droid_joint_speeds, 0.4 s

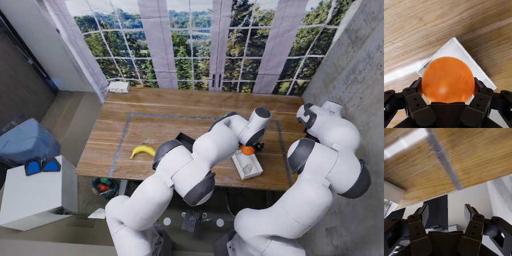R joints -35 26 2 -102 -5 95 -50, 410 -540 155, -49 23 -84, -43 -90 1, 56. L joints -56 34 10 -92 -9 127 -66, 463 -268 139, -2 -3 -100, -37 -93 4, 71. Camera -91 20 1156, 55 3 -83, 6 -100 1

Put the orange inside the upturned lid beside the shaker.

[0.00, 0.00, 0.00, 0.00, 0.00, 0.00, 0.00, 0.34, -0.01, 0.02, 0.00, 0.04, -0.01, -0.03, -0.01, 0.63]
